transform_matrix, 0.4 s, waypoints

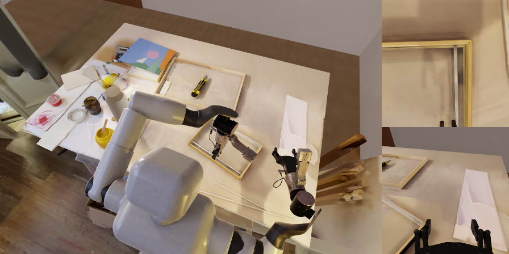R 463 -325 109, 91 28 -29, 29 -96 -2, 71. L 388 -54 27, 0 0 -100, -97 26 0, 13. Camera -94 -120 985, 50 21 -84, 38 -92 -1
right matrix: 0.282 0.289 0.915 0.463 0.069 -0.957 0.281 -0.325 0.957 -0.016 -0.289 0.109; gripper: 0.071
left matrix: -0.261 -0.965 0.001 0.388 -0.965 0.261 0.003 -0.054 -0.003 0.000 -1.000 0.027; gripper: 0.013

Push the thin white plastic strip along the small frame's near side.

left matrix: -0.266 -0.964 -0.002 0.390 -0.964 0.266 0.005 -0.054 -0.005 0.003 -1.000 0.019; gripper: 0.012
